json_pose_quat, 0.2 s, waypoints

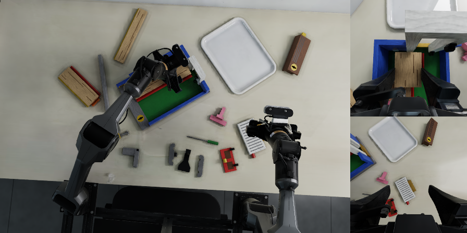R 284 -319 163, 43 -1 -90, -4 -100 -1, 99. L 464 0 65, 22 -33 -92, -83 -56 1, 64. Camera 127 -26 1315, 14 1 -99, 7 -100 0
{"right": {"position": [0.284, -0.319, 0.163], "rotation": [0.000, 0.975, -0.021, 0.219], "gripper": 0.099}, "left": {"position": [0.464, 0.000, 0.065], "rotation": [0.099, 0.865, -0.459, 0.178], "gripper": 0.064}}

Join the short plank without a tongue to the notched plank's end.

{"right": {"position": [0.281, -0.317, 0.157], "rotation": [-0.001, 0.978, -0.012, 0.206], "gripper": 0.100}, "left": {"position": [0.469, -0.003, 0.050], "rotation": [0.097, 0.866, -0.459, 0.174], "gripper": 0.023}}
